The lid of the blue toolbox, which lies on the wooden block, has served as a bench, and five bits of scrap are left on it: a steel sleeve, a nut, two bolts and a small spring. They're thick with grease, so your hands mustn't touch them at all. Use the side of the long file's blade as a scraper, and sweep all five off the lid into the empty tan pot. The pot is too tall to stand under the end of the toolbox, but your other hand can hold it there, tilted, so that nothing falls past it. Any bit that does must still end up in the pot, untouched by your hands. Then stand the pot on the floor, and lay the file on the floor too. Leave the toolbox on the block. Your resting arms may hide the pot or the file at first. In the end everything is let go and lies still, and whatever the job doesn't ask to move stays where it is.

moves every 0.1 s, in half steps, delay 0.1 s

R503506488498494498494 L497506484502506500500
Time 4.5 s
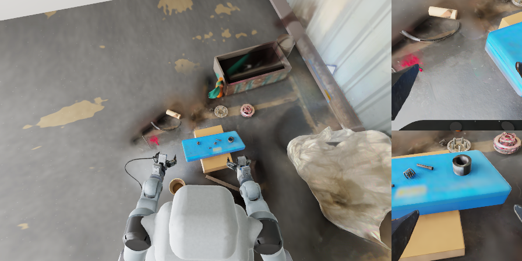C566 R558833354490560580599501512101e587774206 L452831360514559580598501482102e426777209

R507512478496486496494 L494514466502512498500
R515524457490474493479 L484534431502522498500
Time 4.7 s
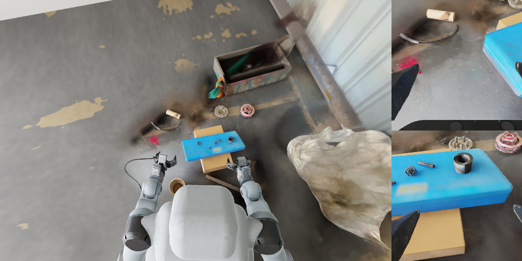C566 R558833353488560579599500515099e589773206 L452830359517557580598500479102e424775207

R521532441487464491482 L481544409504530498500e417426453
R528540428485458487476e615422509 L471556389502534498500e415416455
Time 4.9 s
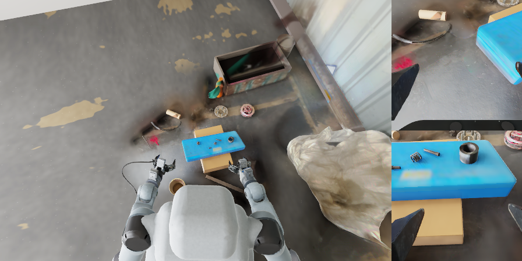C566 R558836348481563575597499525087e597768206 L452832352526554580595499470102e418770203

R527546422483456487485e611416519 L473558383504536498500
R525550422483454487481 L469558384504536498500
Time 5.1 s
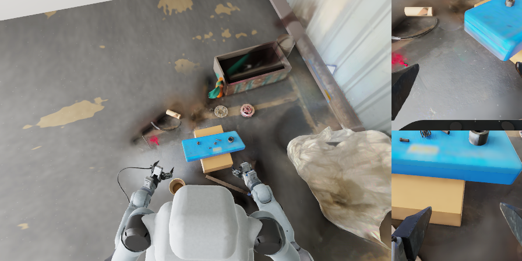C566 R561840341473568568591496540074e608760207 L451836342537552577590499457102e410762199

R525556420483454487488 L469562382502536498500
R529564420481456487484 L469562386502536498500
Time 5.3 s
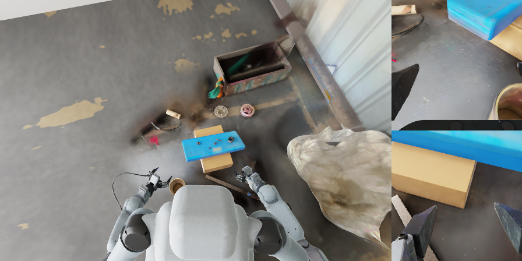C566 R563844333465573559583495555063e617753210 L449841331548549573583499445102e404756198

R529568420481456487489 L473566385502536496500
R529570422483456487490 L482574395504534496500
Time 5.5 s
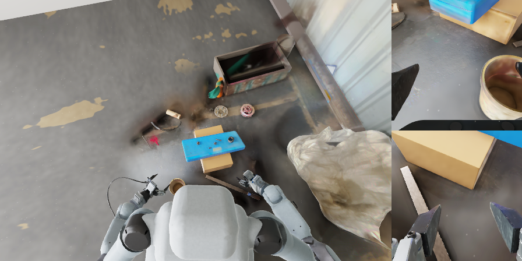C566 R565851324459578548573496568054e623748214 L448846320559546566575499434102e400753198

R530572424483456487494 L488584401504534498500
R526566432485462489500 L502586432502526498500
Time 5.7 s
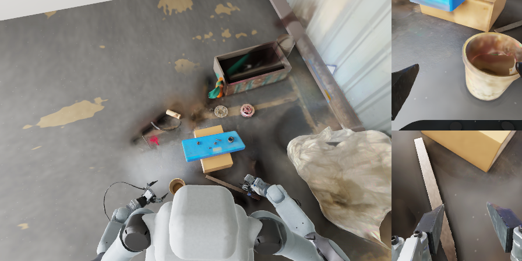C566 R567857316456582536560497580049e627745218 L447852309568544559566500425102e398753201

R525556446487468491500 L510586459500518500500
R516540461492478494500 L515564479502512500500
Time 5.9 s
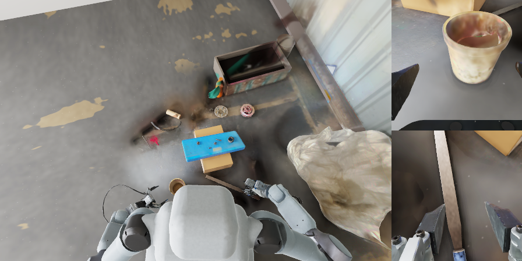C566 R570864309455585526549499587047e628744222 L448860303573543553559500419102e398757205

R513528475494486496500 L511546485500508500500
R507514486496492498500 L504524494e518520507
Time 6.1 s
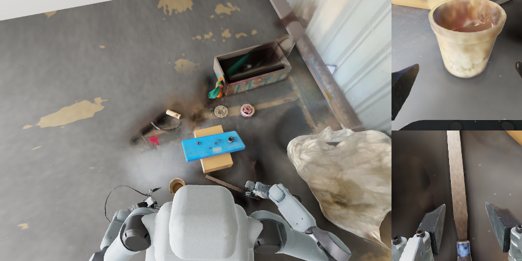C566 R571867305455587521543501590047e629745224 L450866301575542551555501417102e400761208

R506504498 L502508498e514512499
L496502502
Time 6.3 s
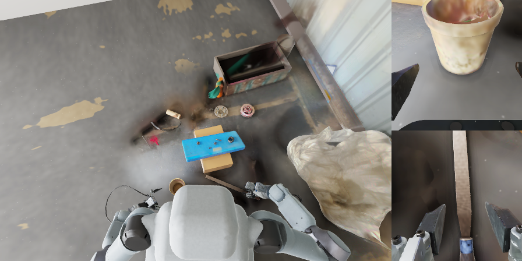C566 R571868304455587519541502591047e629745225 L451868300576542549554501416102e401763209

L496502500
hold
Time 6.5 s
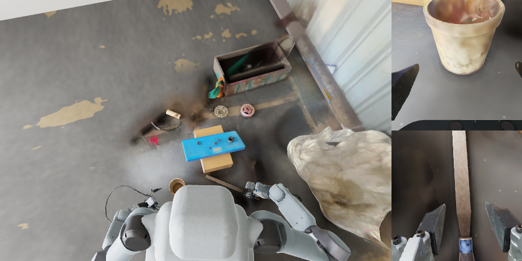C566 R572868304455587519541502591047e629745225 L451868301576542550555501416102e402763208

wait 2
R494508502 L508506506
R490518505 L519512513
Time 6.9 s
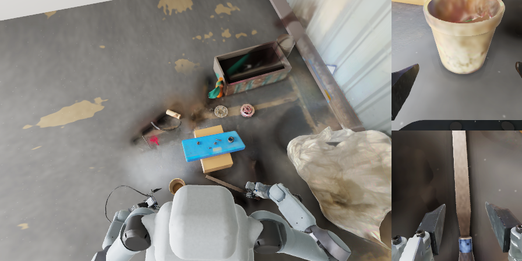C566 R572869305455587519541502591047e629745225 L450868301576543550554501416102e402763209

R480532505 L538520526
R476540507 L548526531
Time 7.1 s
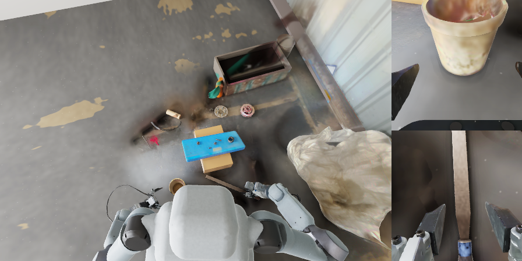C566 R571871305455587519540501591047e628748225 L453870302576543549554501416102e403765210

R473544510 L552526533
R475544510 L548526531
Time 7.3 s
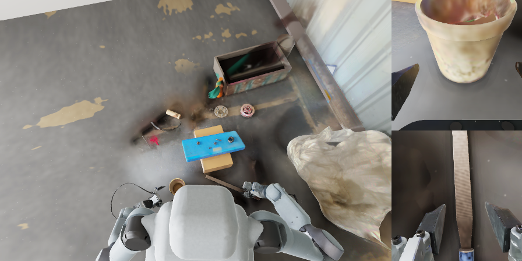C566 R568875306455587519540501592047e625752226 L458872305576543549554501416102e406768211

R478538507 L544524529
R482534507 L542522528
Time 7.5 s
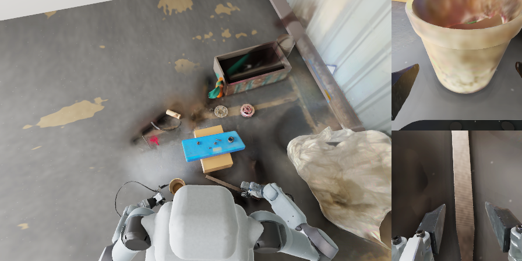C566 R566879307455587518540502591047e623756227 L462875308576543549554501416102e409771214

R486528509 L533518524e531526516
R488524507 L529516518e527522514
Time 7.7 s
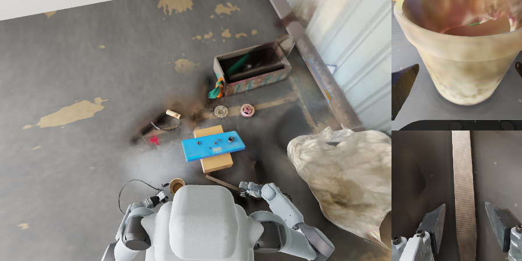C566 R564882307455587518540502591047e621758228 L466877311576543549554501416102e411774216

R490518507 L521512517
R490516505 L517510515
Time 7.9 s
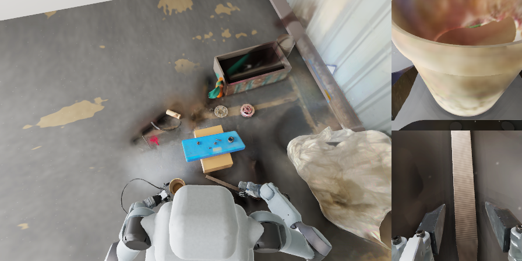C566 R563884308455587518540502591046e619760229 L469878313576543549554501416102e414776217

R492508504 L512506507
R496504502 L504504502
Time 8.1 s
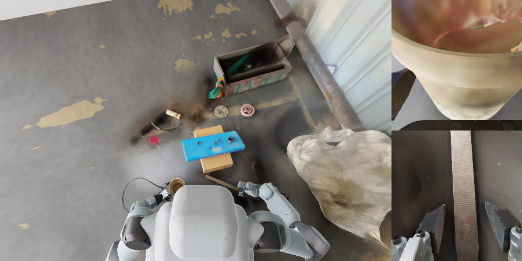C566 R563886308455587518540502591046e619761229 L470879314576543550554501416102e415777218

R498500502502500500460 L500502500500500500460
R498500502502500500460 L502500500500500498460
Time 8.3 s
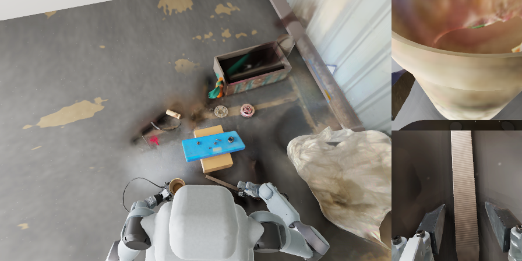C566 R563886308455587518540502591041e618761229 L470880314576543550555501416098e415777218

R498500500500500500466 L502498500500500498460
R498500500500500500478 L502498500500500500460
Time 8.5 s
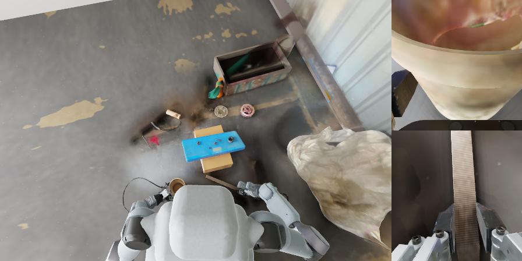C566 R563886308455587519540501592024e618761229 L470880314576542550555500416094e415777218

R498500500500500500477 L502498500500500500460
R498500500500500500477
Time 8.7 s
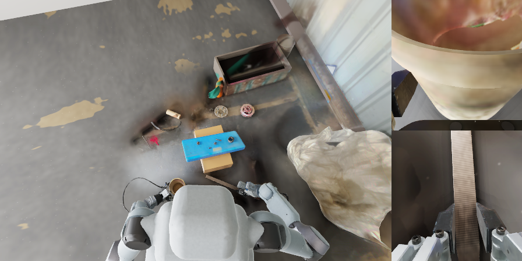C566 R563886308455587519540501592024e618761229 L470880314576542550555500416094e415777218

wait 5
R498486496502500504490 L498492506500500502490
R499470490502500506490 L497484512500500504490
